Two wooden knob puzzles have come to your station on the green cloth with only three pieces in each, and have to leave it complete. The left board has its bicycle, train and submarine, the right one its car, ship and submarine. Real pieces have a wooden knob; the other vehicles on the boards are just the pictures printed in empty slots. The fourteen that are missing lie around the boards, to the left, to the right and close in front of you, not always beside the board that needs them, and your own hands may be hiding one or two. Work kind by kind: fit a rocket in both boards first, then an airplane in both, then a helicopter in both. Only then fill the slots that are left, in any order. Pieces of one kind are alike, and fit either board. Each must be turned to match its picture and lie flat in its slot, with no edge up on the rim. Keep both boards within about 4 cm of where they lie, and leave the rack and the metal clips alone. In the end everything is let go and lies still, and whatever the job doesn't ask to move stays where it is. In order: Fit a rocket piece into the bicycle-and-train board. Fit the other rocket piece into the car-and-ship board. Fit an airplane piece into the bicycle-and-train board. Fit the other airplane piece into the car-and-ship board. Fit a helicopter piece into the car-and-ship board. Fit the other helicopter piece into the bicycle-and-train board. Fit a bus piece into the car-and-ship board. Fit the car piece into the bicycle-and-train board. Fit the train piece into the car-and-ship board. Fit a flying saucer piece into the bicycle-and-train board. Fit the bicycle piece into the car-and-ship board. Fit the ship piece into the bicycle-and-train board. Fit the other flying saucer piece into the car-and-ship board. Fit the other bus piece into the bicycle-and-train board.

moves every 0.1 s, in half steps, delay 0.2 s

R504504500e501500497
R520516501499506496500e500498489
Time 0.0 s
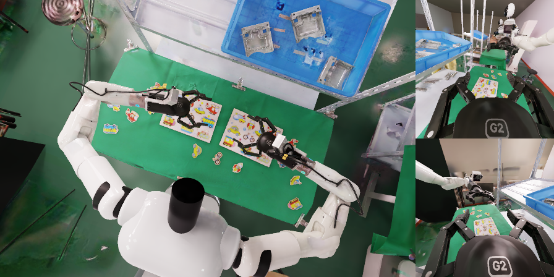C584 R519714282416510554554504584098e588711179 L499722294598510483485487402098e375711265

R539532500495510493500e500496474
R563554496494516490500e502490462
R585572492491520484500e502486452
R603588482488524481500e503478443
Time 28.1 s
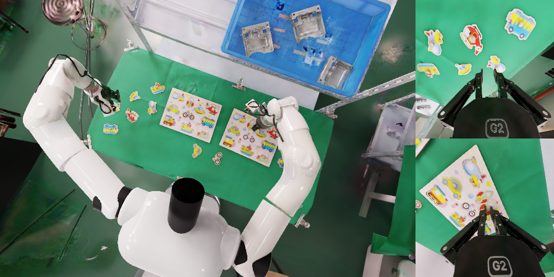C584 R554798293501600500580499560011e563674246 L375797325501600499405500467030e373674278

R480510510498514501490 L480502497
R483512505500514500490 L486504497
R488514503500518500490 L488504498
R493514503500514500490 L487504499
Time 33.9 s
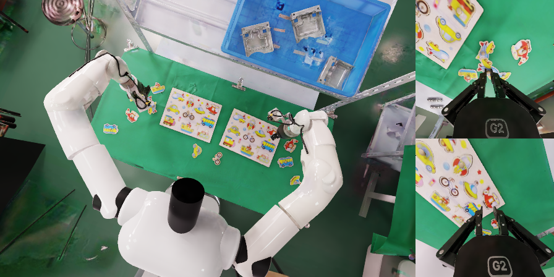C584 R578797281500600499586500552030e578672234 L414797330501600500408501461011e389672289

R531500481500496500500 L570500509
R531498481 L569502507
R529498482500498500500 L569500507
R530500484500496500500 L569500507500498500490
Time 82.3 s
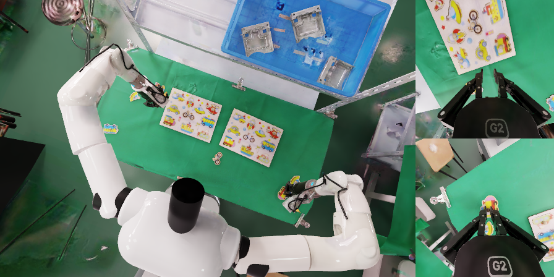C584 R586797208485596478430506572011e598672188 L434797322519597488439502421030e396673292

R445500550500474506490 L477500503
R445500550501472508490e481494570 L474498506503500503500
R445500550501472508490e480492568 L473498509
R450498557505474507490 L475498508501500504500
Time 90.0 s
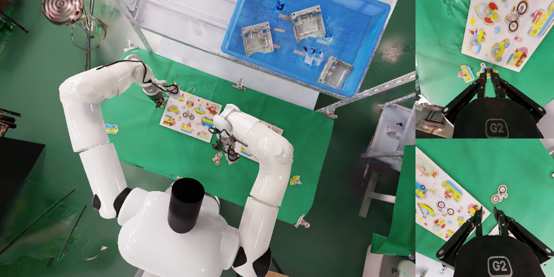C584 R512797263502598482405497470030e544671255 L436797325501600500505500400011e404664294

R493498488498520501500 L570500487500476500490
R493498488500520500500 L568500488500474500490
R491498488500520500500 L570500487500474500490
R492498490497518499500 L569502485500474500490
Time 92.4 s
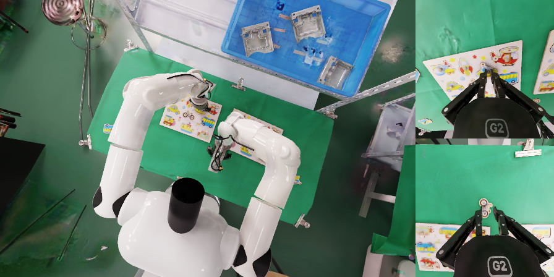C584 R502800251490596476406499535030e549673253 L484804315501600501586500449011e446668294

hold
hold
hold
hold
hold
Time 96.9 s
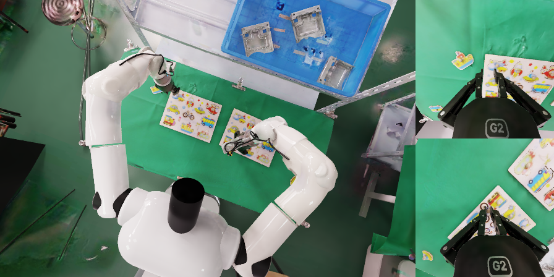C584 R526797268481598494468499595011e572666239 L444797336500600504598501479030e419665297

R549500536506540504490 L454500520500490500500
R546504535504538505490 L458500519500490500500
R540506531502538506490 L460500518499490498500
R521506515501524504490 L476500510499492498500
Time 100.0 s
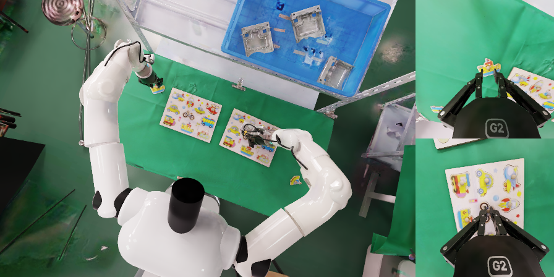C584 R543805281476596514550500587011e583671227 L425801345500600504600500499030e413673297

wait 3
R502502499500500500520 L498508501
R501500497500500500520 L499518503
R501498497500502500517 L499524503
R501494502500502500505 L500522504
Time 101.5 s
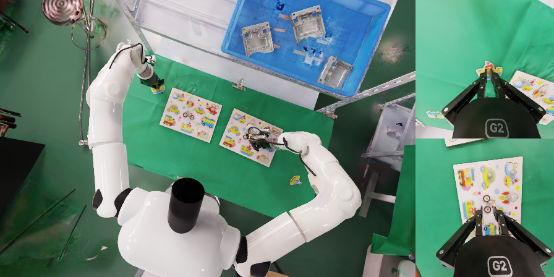C584 R548798276476596513548500588030e587667221 L425806346500600504600500499010e415678297

R547496455497498499500 L504462490499508503490
R547498455 L519456477497512503490
R547496455497498497500 L529464465496516501490
R547496455 L529478458497514503490
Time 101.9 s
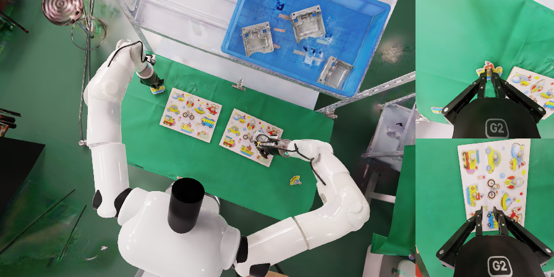C584 R557797267477597511546501589030e591666214 L427801344500600503600501495010e415674297

R547496455496498495500 L534490450497514503490
R549498455496500495500 L533494454497516503490
R547496455496498495500 L535498454497516503490
R547496455496498495500 L538498455497514503490
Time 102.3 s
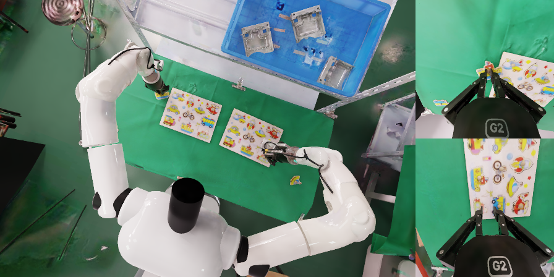C584 R566797258480598508545502589030e593665207 L434797334498600500599502485010e414666296

R548496457496498495500 L537498453496516501490
R548496457498498494500 L538500455496516501490
R549498457498498494500 L537500453496514501490
R547498455498498494500 L540498454496514501490
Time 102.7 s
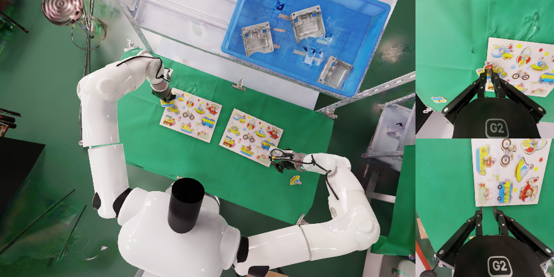C584 R575797249483598505543503590030e595665201 L441797324496600497597503475010e417662296

R548496457498500494500 L537498453496516501490
R547496455498498494500 L540500454495516504490
R547498455498498494500 L539500452494514502490
R547498455500498494500 L540500449496514501490
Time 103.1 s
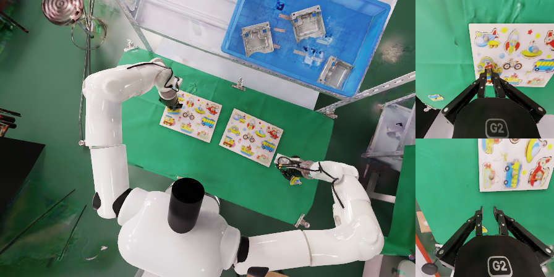C584 R584797240487599502541503591030e596664195 L449797314494600494594503466010e422660296

R547496455 L537500448498514501490
R545496456501498497500 L542500453497516499490
R542500459 L536502460497516499490
R537502464501500497500 L533504465499514498490
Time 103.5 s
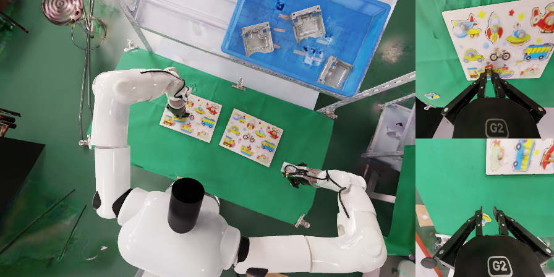C584 R593797231490599502539502592030e597664187 L457797303492599491590503457010e429658296

R522500478 L520504481500510500490
R519500482501500497500 L516504487502510499490
R519502484 L517506483501510497490
R516502485 L514506486499508498490
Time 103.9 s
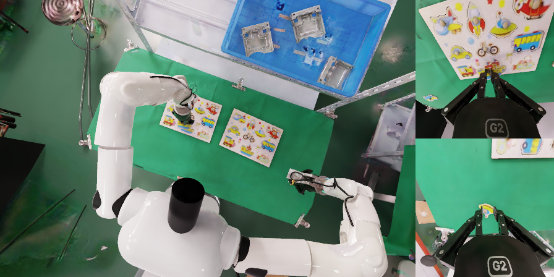C584 R599798225492600502539502592030e598665181 L462798296492599491586502449010e434658295

R511504489502498499500 L510508494500508500490
R508506488 L510510494500510500490
R510506487 L509510490499510498490
R507508491 L506512498501508497490
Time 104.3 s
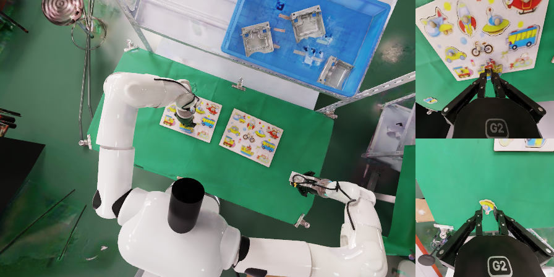C584 R602798223493600502537500593030e598666179 L464799293492599491583502444010e436658295

R503512497502500499500 L503514501501510497490
R501510497 L501512502500508500490
R500508496 L501510502
R499508498 L501510502500502500490
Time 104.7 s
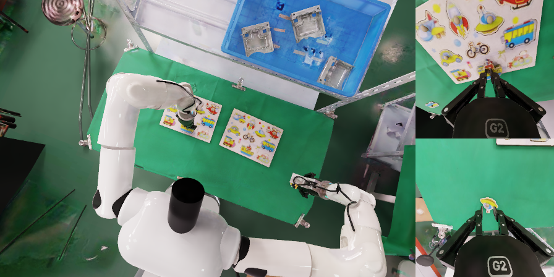C584 R604800222493600503537500593030e598667178 L465801292493599491579501439010e437660295

R500506500 L501508502
L501504504
L501500504
hold
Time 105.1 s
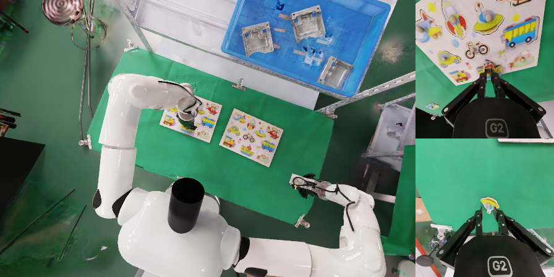C584 R604802221493600503537500593030e598667177 L465803292492599491578500438010e437661295

L501500504
L502500506
L500500504
hold
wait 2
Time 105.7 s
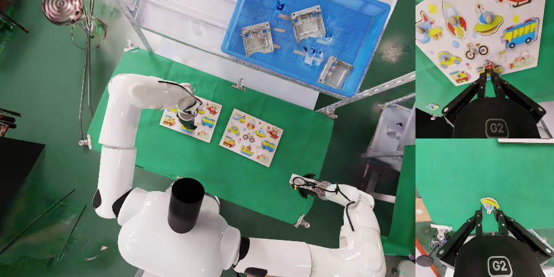C584 R604802221493600503537500593030e598667178 L465803292492599491578500438010e437661295

hold
L500502500
L500506500
L499508498
L499508498
L502508499
L501508497
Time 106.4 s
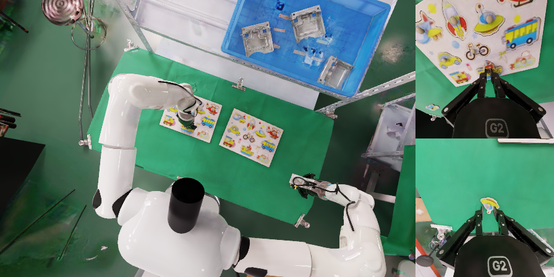C584 R604802221493600503537500593030e598667178 L465804293492599491578500438010e437662295

L500508500
L500510500
L500510500
L502506499
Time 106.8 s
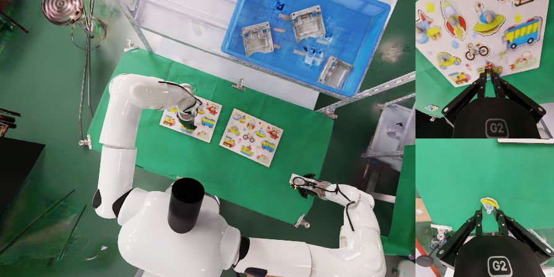C584 R604802221493600503537500593030e598667178 L465805292492599491578500438010e437662295

L502504499
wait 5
L502498499
L502492499
L502494499
hold
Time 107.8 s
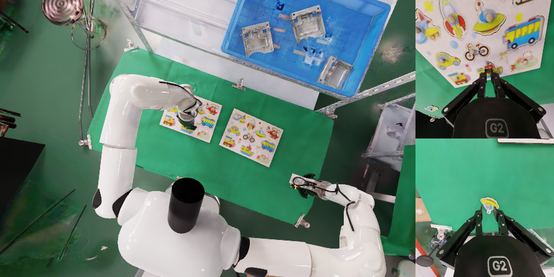C584 R604802221493600503537499593030e598667178 L465805292492599491578501438010e438663295

L499502498
L499502498
L499504498
L501504497
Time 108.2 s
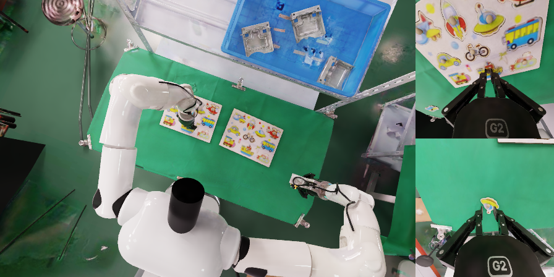C584 R604802221493600503537499593030e598667178 L465805293492599492578501438010e438662295

L501504497
L499504498
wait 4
R496510501 L502502499500500500521
R493518505 L502500499500500500521
R492524501 L499496498500500500518
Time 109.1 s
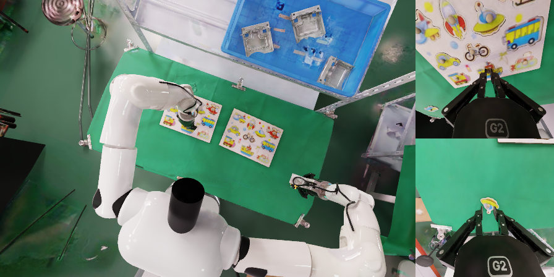C584 R604802221493600503537499593030e598667178 L465806293492599491578501438011e438663295

R492526497 L499494498500500500505
R498520494498498501493 L500484500497496499500
R498514494498498501493 L501474502497492497500
R499508496500500500472 L481462501494486496500
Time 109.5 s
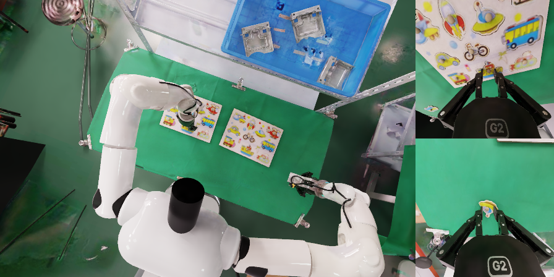C584 R603806222493600504536499593029e598668180 L465805292493599491578500438030e437662296

R497506499500500500475 L462458498490482496500
R499504496500500500486 L440470496488480496500
R500504494498502501489 L434482496488478496500
R500492496497494499489 L429492494488478498500
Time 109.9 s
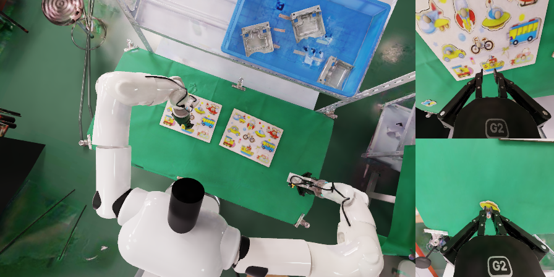C584 R603807222493600504536499593011e598669180 L461799292496599486583495445030e428660296

R500480494497488499489 L429494496491478499500
R490462508497476499490 L429496496492480501500
R486452523497468497490 L427498495493480503500
R475460545499462496490 L429498494494480507500
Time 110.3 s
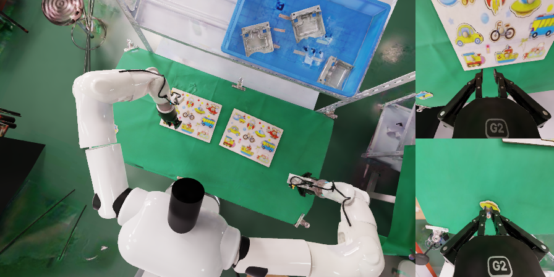C584 R603804222493600502530500595011e598668181 L447797292500598479590491458030e413660295

R468472556499462496490 L429498494494480507500
R463486558497462499490 L432496497497480508500
R463494558497460499490 L429496496497480510500
R460500555497462499490 L429498496497482510500
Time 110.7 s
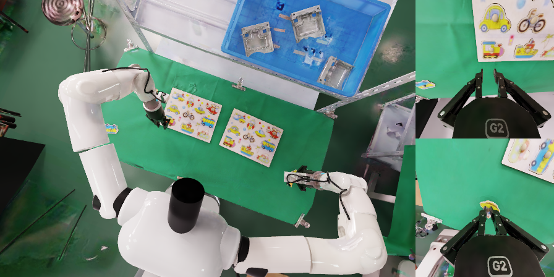C584 R598797230495600499506501600011e597664189 L433797291499597475595493470030e403661294

R457502554499462498490 L428498497498482512500
R458502556499462498490 L428498497501482513500
R460504555499462498490 L430498498502482510500
R460504555501462497490 L430498498502482510500
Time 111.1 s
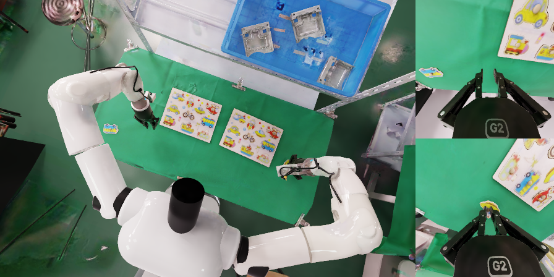C584 R590797242497600498479502598011e595663202 L418797291495596474599500483030e397660291

R457504554502462499490 L430498498504482509500
R458502556500462500490 L432498497504482509500
R458502558499462498490 L429498496505480507500
R457504554499462498490 L430498498506480504500
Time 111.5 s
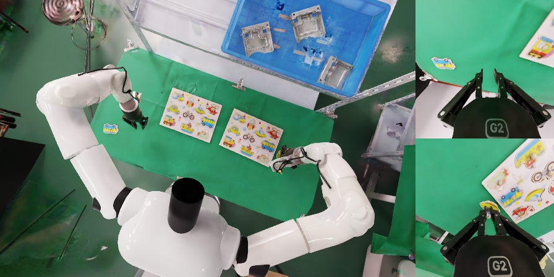C584 R583797253498600498454501589011e591663213 L404797290491597475600508496030e390659288

R457504554498462501490 L430500498505482502500
R459504553498464501490 L433500499507482501500
R454504553497464499490 L433498499508480499500
R455506550496462500490 L434500496509480496500
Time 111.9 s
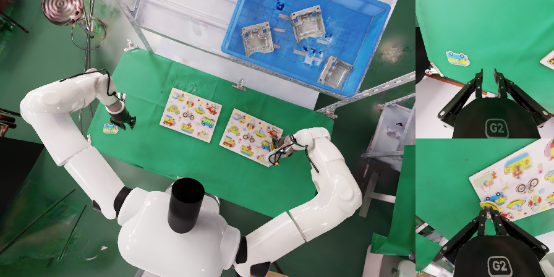C584 R575797265499600498432501573011e584665225 L390797290491597478599511509030e380659282

R456506552496462501490 L434500496509480494500
R461510543494464502490 L442500495506480493500
R464512534494466502490 L451502496506478493500
R474510517496480501490 L474502495503486497500
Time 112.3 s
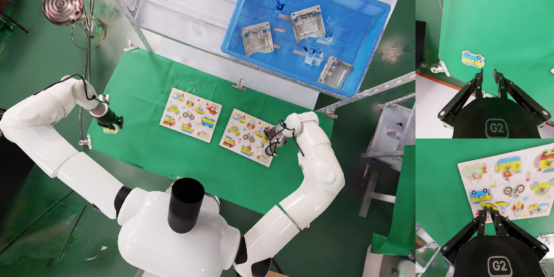C584 R568797277500600497415501552011e576668236 L377797290496599483597508522030e368660271

R479514513496478501490 L478502494503486497500
R486516514496472501490 L478502500505486496500
R484514509499480503490 L478504494501488497500
R486516503499480503490 L485504495501488497500
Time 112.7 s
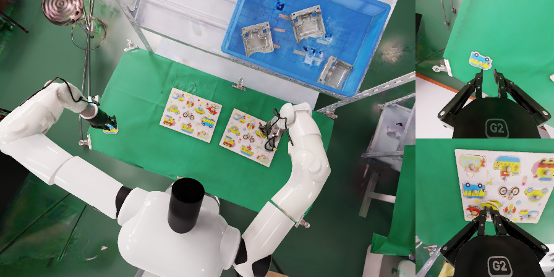C584 R564798282500600495406501534011e569672242 L371798290501599487594504533030e362663264

R494516502498476501490 L488504498501486497500
R494516502498480501490 L488504496501486497500
R493518499496480501490 L492506497501488497500
R499518496498478501490 L494510496501488497500
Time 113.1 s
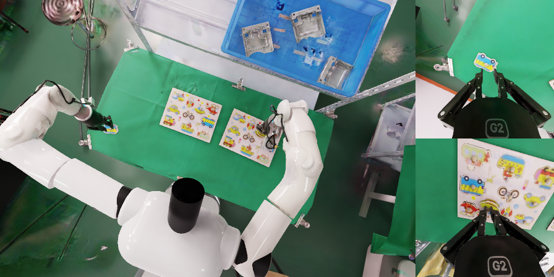C584 R562801284499600495402500519011e565675244 L367799290503599488591502541030e359666260

R496516495499482503490 L497508499501490497500
R499514496499488503490 L502508499501492497500
R503512497498492501490 L502508499501494497500
R498510494 L502506499
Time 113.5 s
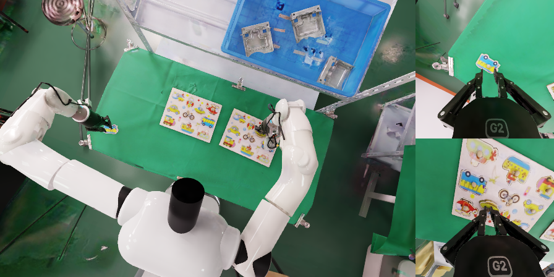C584 R562803284499600494400499505011e564678245 L365800290505599489588501547030e358667258

R498506494 L504502499
R498502494 L504500500
R499502496 L504500500
hold
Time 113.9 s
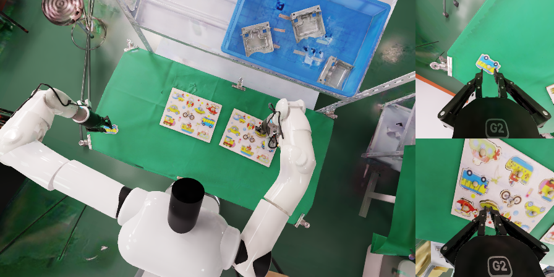C584 R562805284499600493400499502011e563679246 L365801289506599490587500549030e358668258

R503502497
R500502496
hold
hold
